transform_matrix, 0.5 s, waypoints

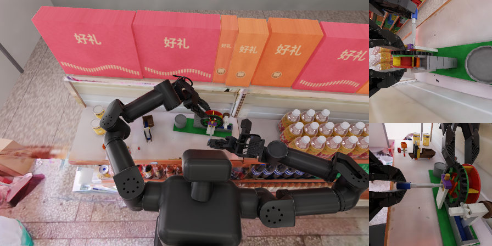R 325 -60 104, 31 67 -68, -5 -70 -71, 18. L 480 -36 155, -5 -68 -73, 100 -7 -1, 42. Camera -167 46 1088, 53 3 -85, 8 -100 1
right matrix: 0.951 -0.055 0.306 0.325 -0.254 -0.702 0.665 -0.060 0.178 -0.710 -0.681 0.104; gripper: 0.018
left matrix: 0.047 0.997 -0.053 0.480 0.728 -0.070 -0.682 -0.036 -0.684 -0.006 -0.729 0.155; gripper: 0.042

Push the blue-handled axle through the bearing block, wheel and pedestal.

right matrix: 0.950 -0.055 0.307 0.334 -0.255 -0.703 0.663 -0.061 0.179 -0.709 -0.682 0.105; gripper: 0.004
left matrix: 0.047 0.997 -0.052 0.479 0.727 -0.070 -0.683 -0.036 -0.685 -0.006 -0.729 0.154; gripper: 0.031
